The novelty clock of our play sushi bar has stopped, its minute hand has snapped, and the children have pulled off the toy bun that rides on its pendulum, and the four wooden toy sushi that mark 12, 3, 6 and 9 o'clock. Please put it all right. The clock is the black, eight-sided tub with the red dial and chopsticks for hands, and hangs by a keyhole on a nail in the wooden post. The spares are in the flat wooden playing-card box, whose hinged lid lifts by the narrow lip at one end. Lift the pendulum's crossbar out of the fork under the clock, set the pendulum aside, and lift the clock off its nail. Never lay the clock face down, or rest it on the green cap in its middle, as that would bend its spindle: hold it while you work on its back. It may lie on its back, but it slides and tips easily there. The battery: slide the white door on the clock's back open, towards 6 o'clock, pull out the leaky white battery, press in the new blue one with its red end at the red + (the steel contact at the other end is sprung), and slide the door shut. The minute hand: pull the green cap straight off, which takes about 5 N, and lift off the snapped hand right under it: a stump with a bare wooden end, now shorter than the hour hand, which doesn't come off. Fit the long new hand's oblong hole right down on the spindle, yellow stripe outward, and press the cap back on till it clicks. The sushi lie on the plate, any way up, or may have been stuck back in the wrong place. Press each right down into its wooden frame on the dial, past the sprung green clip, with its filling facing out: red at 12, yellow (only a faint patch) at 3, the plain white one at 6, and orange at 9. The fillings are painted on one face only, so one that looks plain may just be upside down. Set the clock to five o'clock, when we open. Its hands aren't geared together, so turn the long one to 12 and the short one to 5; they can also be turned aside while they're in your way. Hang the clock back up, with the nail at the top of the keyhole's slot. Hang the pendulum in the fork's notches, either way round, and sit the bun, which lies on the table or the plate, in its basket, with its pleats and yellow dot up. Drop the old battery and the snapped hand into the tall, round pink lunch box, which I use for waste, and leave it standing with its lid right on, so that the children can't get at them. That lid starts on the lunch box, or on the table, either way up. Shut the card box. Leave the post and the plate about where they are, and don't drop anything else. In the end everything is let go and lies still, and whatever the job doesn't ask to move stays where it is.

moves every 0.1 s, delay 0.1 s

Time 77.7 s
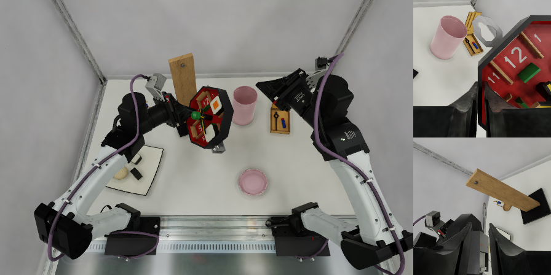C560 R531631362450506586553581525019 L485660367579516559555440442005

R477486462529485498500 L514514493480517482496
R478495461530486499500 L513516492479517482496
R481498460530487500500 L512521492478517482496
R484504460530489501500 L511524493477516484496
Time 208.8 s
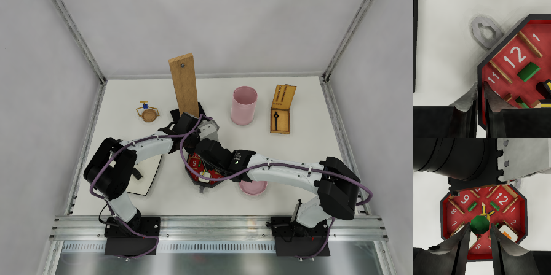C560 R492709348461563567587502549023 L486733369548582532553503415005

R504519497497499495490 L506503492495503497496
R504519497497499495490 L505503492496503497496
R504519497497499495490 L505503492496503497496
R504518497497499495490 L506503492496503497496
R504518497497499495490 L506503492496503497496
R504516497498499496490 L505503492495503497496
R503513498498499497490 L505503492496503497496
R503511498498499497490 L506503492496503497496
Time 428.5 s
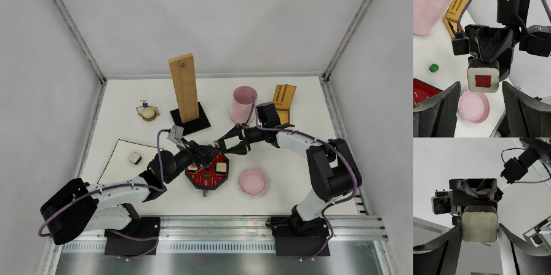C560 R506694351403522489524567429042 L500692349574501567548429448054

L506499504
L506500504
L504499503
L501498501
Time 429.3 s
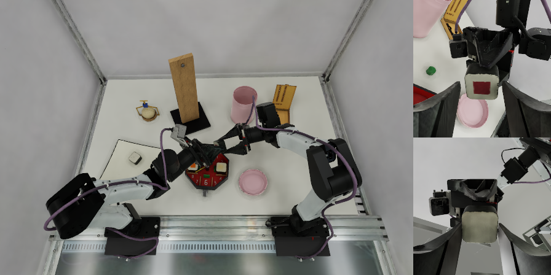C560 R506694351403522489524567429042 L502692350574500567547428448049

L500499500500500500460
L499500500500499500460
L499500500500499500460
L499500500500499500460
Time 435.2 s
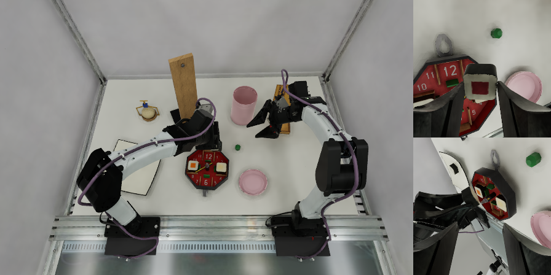C560 R537703372428566522559575470054 L501712363539579548592465483041

R552531545527503460500 L470521493478496539490
R554532544525503459500 L473526491483498531490
R556533543523504458500 L475532490488498524490
R557537540521505457500 L477527490493499517490
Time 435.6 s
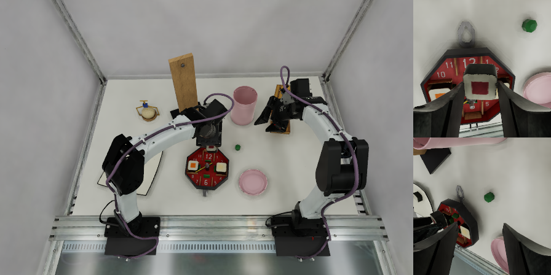C560 R548710382451578539580558484054 L497718363514593533599489490041

R558539539519505457500 L484518494497499511490
R557540540517506456500 L488513497498499509490
R555539542516506455500 L489512498498500508490
R544535542514505462500 L490510499499500508490
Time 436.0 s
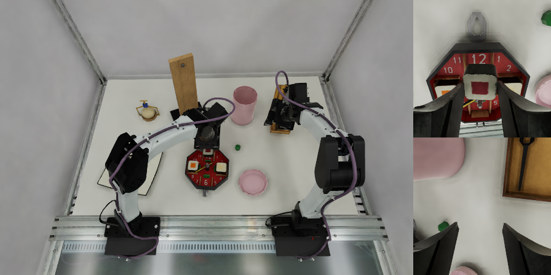C560 R561723390481583552595529488054 L495721362508595530599495490041

R534532540511504469500 L491510499499500507490
R525518531509504479500 L491510499499499507490
R519505522508504485500 L491510499499499507490
R514494515507503489500 L491510499499499507490
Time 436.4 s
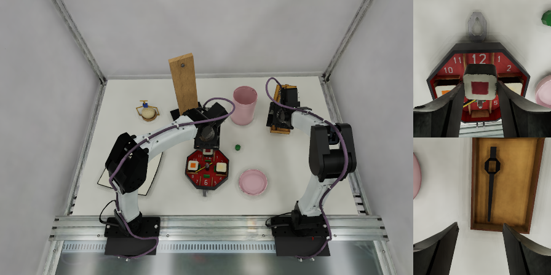C560 R568735397500582557599508488054 L495721362508595530599495490041

R511491512506502491500 L491510499499500507490
R509493508504502493500 L491510499499500507490
R508494507504502493500 L492509498499500507490
R508494506503502493500 L492508498499500506490
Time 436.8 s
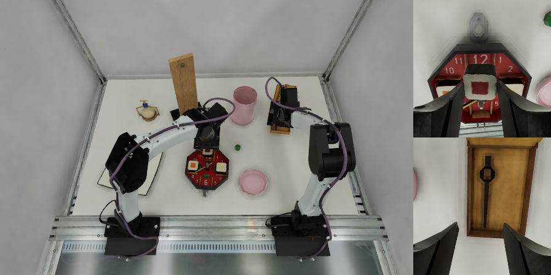C560 R570734399503581559599505488054 L494721362507595530599496491041

R508494506503502493500 L493508498499500506490
R508495506503502493500 L493508498498500505490
R507495505503502494500 L493508499498500505490
R507495506503502494500 L493508498498500505490
R507495505503502494500 L493508498498500505490
R507495505503502494500 L494508499499500505490
R507495505503502494500 L494508499499500505490
R507495505502502494500 L493508499499500505490
R507495505502502494500 L494508499499500505490
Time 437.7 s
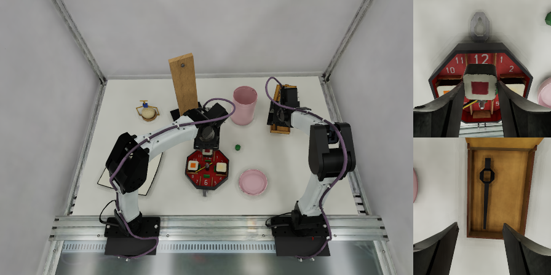C560 R570734400504580560599505488054 L494721362506595530599497490041

R507496504502502494500 L494508499499500505490
R506496504502502495500 L494508499499500505490
R506496504502502495500 L494508499499500505490
R505496504502501495500 L494508499499500505490
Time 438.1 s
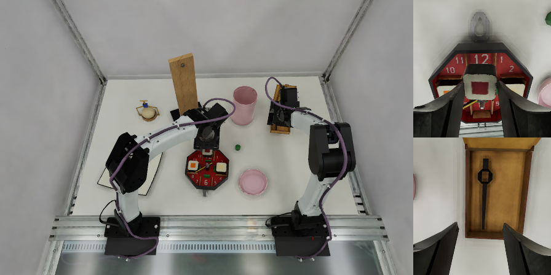C560 R570734400505580560599504487054 L494722362506595530599497490041

R505496504502501495500 L494507498498500505490
R505496504502501495500 L495505498499500503490
R505496504502502496500 L497501499
R505496504502502496500
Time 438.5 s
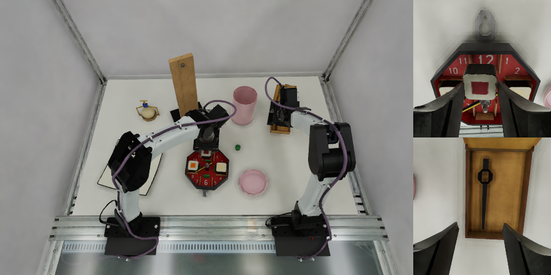C560 R570734400505580560599503488054 L493724361502596529600501491041

R505496504502502496500 L499498501
R505496504502502496500 L500498500
R505496504502502496500 L500498500
R505496504502502496500 L500498500
R505496504502501496500 L499498501
R504496503502501497500 L499498501
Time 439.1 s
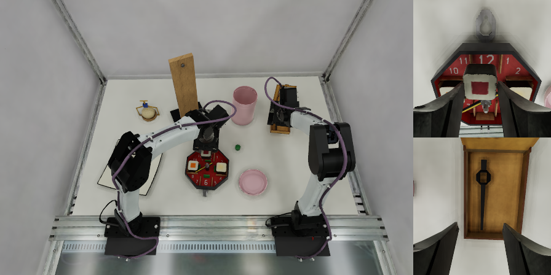C560 R571734400507580560599501486054 L493724361502596529600501491041

R502497503 L499498500
R501497502 L500498501
R501498502 L500497501
R501498501 L500497501
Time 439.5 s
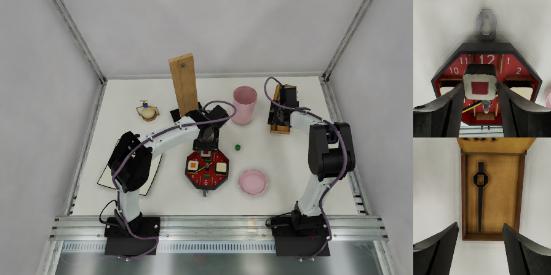C560 R571734400508579561599500486054 L492724361502596529600501491041

R500498501 L500497501
R500498501 L500497501
R501498501 L500497501
R501498501 L500497501
R500498501 L500497501
R500498501 L500497501
R501498501 L503500502
R501498501 L505502503502501499490
R500498501 L508503504
R500498501 L509504505503501499490
R500498501 L509507505
R501498501 L508510505
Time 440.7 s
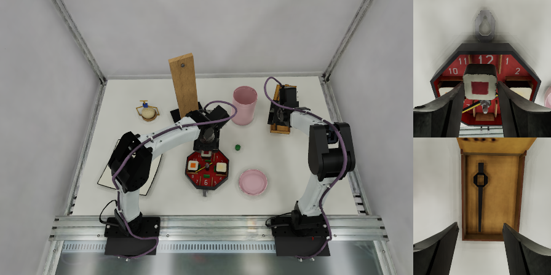C560 R571734400508579561599500486054 L493724361502595530599501490041

R501498501 L506512504
R500498501 L505512503
R500498501 L504510502
R500498501 L505507503
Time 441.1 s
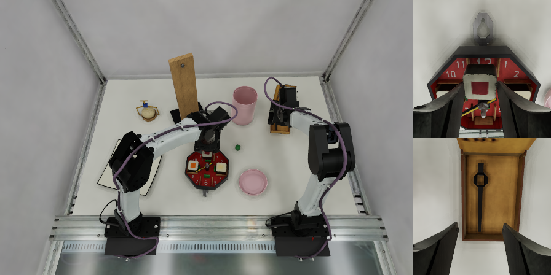C560 R571734400509579561599500486054 L494726362502595531599501490041

L504506503
R500498501 L504506502
L504506502
R501498501 L504506502
R501498501 L504506502
L504506502
L503505502
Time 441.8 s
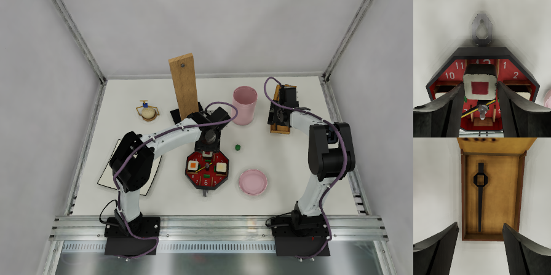C560 R571734400509579561599500486054 L494726362503595531599501490041

L502503501
hold
hold
hold
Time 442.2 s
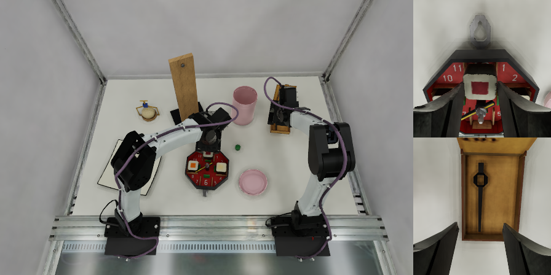C560 R571734400509579561599500486054 L495727362503595531599501490041

L500504501
L500507501
L500511501
L500513501
L500513501
L499513500
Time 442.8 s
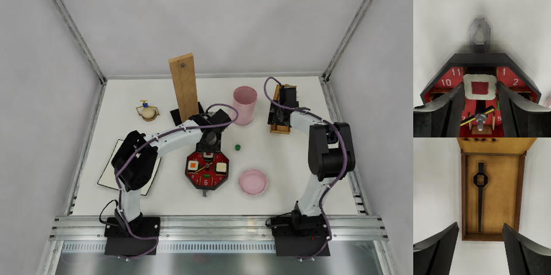C560 R571734400509579561599500486054 L495730363503595532599501490041

L499512500
L499512500
L500513500
L500511500
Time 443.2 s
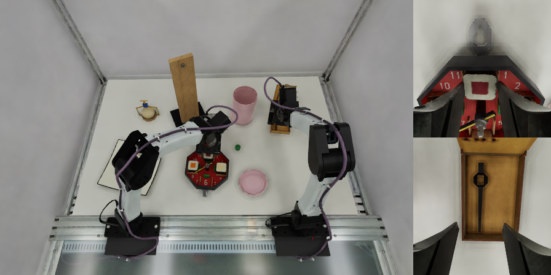C560 R571734400509579561599500486054 L495732363503595532599501490041

L500511500
L500512500
L500512500
L500513500
L500514500
L500514500
L500514500
L500514500
L500514500
L500514500
L500514500
L500514500
L500514500
L500514499
L500514499
L500514499
L500514500
L500514499
L500514499
L500515499
L500516499
L500516499
L500517499
L500517499
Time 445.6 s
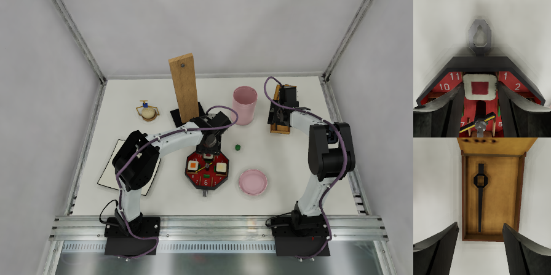C560 R571733401509579561599500486054 L495732363503594533599501489041

L500517499
L501517499
L501517499
L501517499
L501517499
L501517499
L501517499
L501517499
L501517499
L501517499
L501517499
L501517499
L501517499
R500500500500500500466 L501517499497500499514
R500500500500500500466 L501517499497500499513
R500500500499500500475 L501517499497500499513
R500500500 L501511499
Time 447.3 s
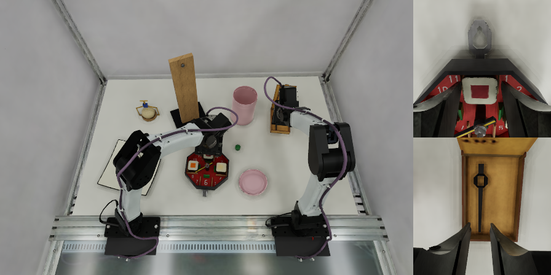C560 R571733401509579561599500486021 L495735362502594533599502489052

L502502500
R500502498 L502502500
R500504497 L502502500
R500504497 L502502500
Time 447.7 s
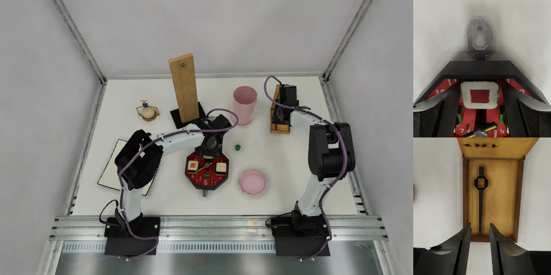C560 R571732401509578562599500486021 L495736362501595532599502489052

R500503498 L502502500
R500503498 L502501500
R500503498
R500503498 L506495504500500496500
R500503498 L510489508502500495500
R500503498 L511482509503500494500
R500503498 L511475509504500492500
R500503498 L511476508504500493500
R500503498 L510477508503500493500
R500503498 L509477508503500493500
R500503498 L509478507503500494500
R500503498 L509479506503500494500
R500502499 L508479506502500494500
R500502499 L508480506502500494500
R500502499 L507481505502500495500
R500502499 L506473504501500495500
R500502499 L506464504501500495500
R500502499 L504457502501500496500
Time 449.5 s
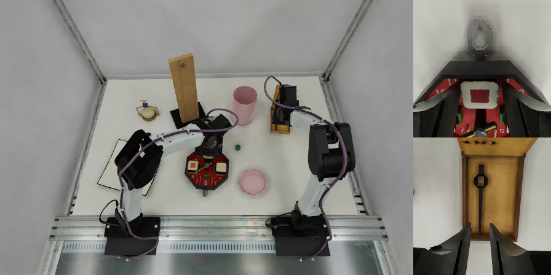C560 R571733401509579561599500486021 L495736362501595532599502489052

R500502499 L501452499500500497500
L490450498499503497500
R500502499 L481447498499506497500
L458455500499510497500
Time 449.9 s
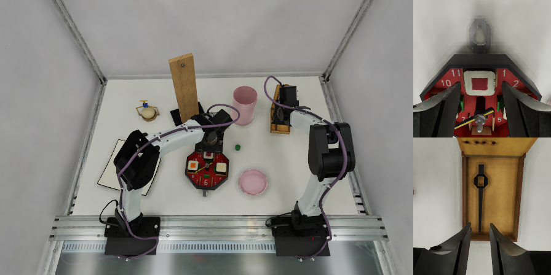C560 R571733401509579561599500486021 L495729363501595531599503489052

L439463503500513497500
L424475502499515498500
L420484500499517499500
L427487501500520498500
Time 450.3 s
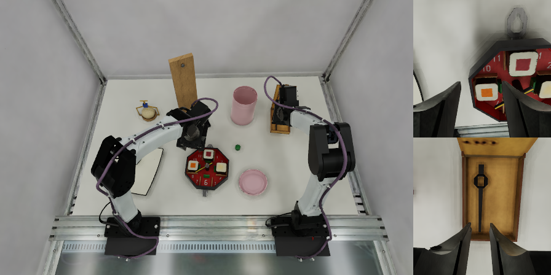C560 R571733401509579561599500486021 L472721363502596529598503481052

L431489501500521497500
L432487501501522496500
L432487501502522495500
L432487500502523495500
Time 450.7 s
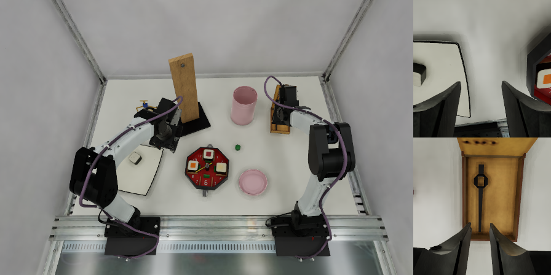C560 R571733401509579561599500486021 L451720363505596526596503471052

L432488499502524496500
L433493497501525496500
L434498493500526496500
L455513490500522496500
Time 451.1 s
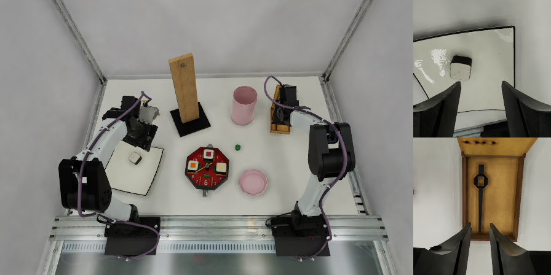C560 R571733401509579561599500486021 L427719365509596526591502459052

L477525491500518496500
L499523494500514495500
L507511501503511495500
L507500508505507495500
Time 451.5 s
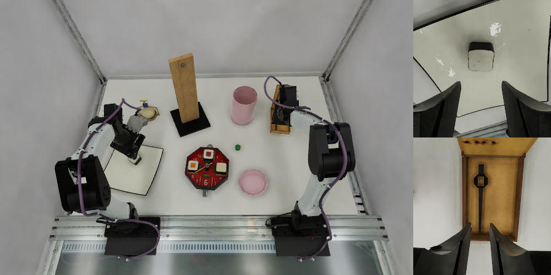C560 R571733401509579561599500486021 L416726361512597521585500447052

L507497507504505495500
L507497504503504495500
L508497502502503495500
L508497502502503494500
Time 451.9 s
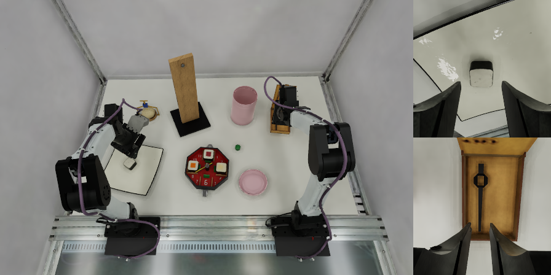C560 R571733401509579561599500486021 L416726362513597522584502445052

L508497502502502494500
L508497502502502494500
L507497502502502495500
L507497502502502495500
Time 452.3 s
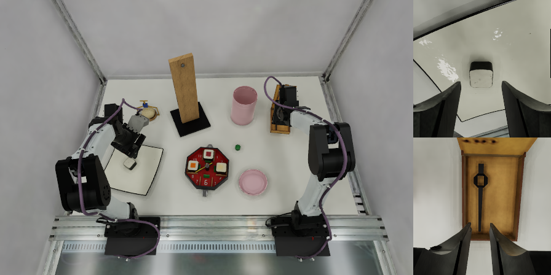C560 R571733401509579561599500486021 L416726362513596523584502445052

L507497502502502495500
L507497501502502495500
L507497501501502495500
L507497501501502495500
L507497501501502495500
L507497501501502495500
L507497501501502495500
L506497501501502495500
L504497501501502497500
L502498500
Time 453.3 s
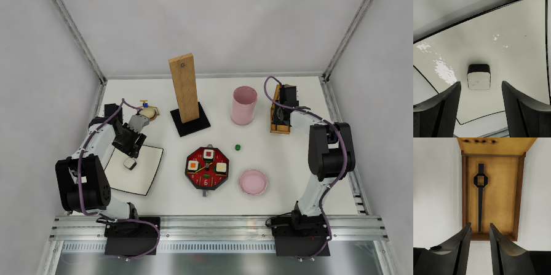C560 R571733401509579561599500486021 L418726363517596523583499444052

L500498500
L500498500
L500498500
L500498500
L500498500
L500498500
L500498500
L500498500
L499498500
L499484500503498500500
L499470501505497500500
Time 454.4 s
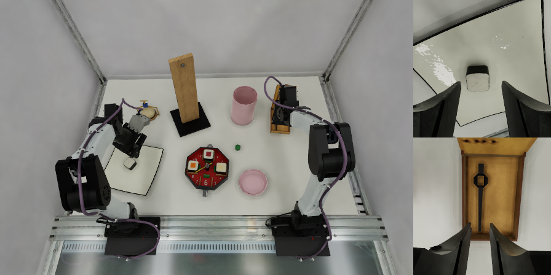C560 R571733401509579561599500486021 L418726363518596523582499443052

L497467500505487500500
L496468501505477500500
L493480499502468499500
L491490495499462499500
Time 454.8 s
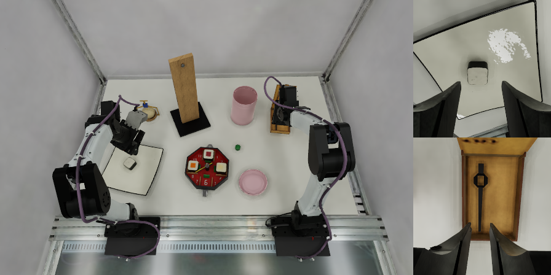C560 R571733401509579561599500486021 L419719363516594528587500450052

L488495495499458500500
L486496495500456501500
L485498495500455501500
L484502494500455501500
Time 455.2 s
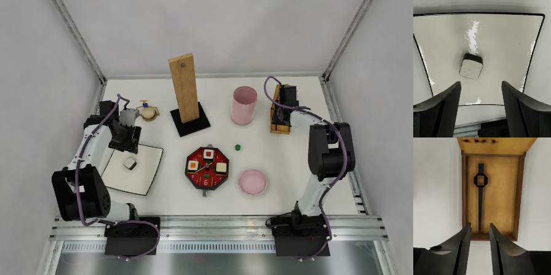C560 R571733401509579561599500486021 L417718361507595530599497485052

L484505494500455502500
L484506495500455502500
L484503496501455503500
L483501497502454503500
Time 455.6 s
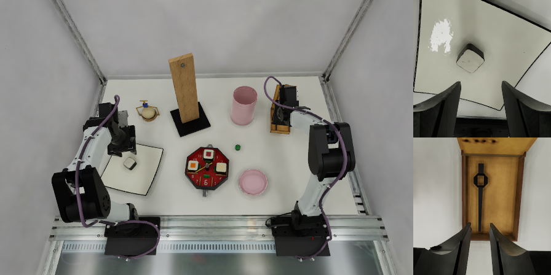C560 R571733401509579561599500486021 L415720359499596528598496517052

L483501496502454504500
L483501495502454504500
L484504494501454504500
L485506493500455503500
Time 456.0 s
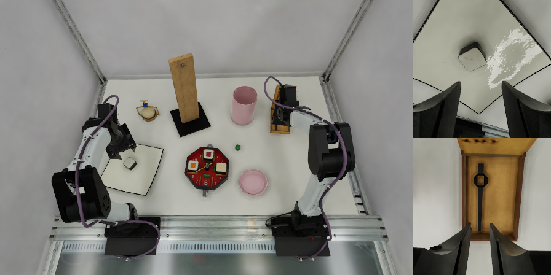C560 R571733401509579561599500486021 L412720359487596525583496556052

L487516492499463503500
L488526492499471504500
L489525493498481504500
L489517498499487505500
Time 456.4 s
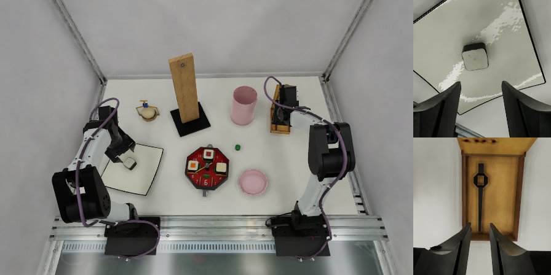C560 R571733401509579561599500486021 L412725356482596519565497576052

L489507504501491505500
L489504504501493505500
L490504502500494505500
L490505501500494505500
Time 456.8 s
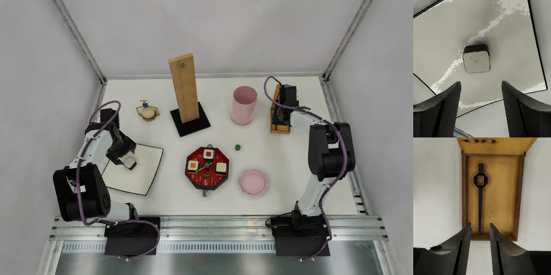C560 R571733401509579561599500486021 L411725357481596519563496578052

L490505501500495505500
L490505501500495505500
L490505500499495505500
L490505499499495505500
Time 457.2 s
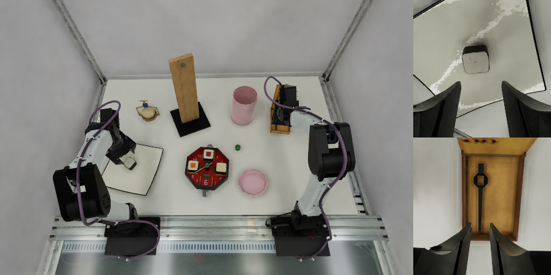C560 R571733401509579561599500486021 L411725357481596520563496578052

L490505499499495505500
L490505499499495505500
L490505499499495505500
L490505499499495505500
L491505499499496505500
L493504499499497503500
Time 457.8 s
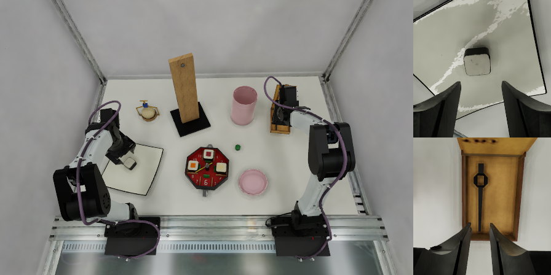C560 R571733401509579561599500486021 L410726357479596519561498579052

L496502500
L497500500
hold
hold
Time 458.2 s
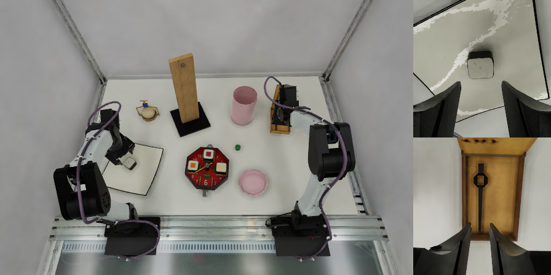C560 R571733401509579561599500486021 L409726357477596518560499580052

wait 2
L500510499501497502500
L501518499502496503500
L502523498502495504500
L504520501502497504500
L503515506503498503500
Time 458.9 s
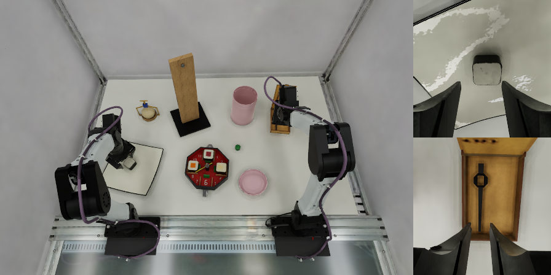C560 R571733401509579561599500486021 L408733354473595516555501583052

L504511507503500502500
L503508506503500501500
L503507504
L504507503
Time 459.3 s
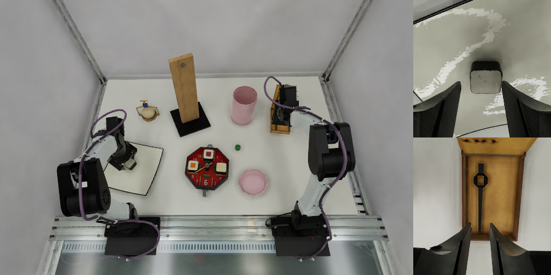C560 R571733401509579561599500486021 L408735355472594518554501584052

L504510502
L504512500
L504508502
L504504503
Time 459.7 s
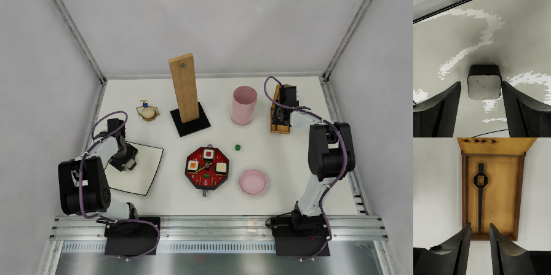C560 R571733401509579561599500486021 L408738355472594518554500584052

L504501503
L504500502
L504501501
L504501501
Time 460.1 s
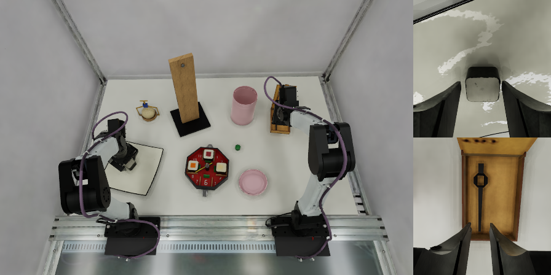C560 R571733401509579561599500486021 L409739356471594519554500584052

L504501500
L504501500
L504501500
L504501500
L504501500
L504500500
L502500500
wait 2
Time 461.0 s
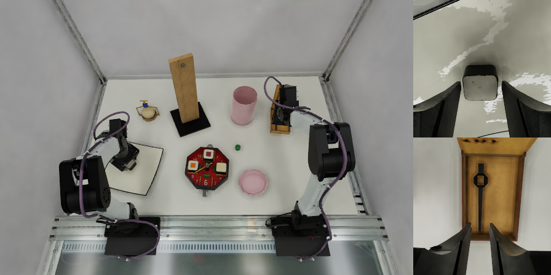C560 R571733401509579561599500486021 L409739356472594519555500584052

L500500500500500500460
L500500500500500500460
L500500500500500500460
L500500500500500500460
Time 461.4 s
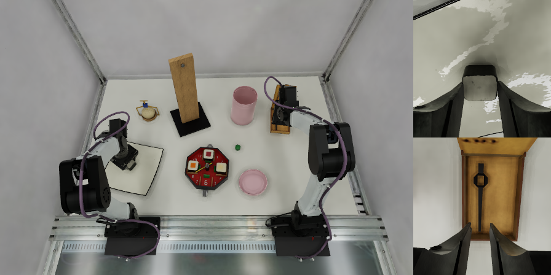C560 R571733401509579561599500486021 L409739356472594519555500584041

L500500500500500500460
L500500500500500500460
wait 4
L499489508504500501490
L498479516508500501490
L498479515508500501490
L498479514507501501490
L498480513506501501490
L499481511505501501490
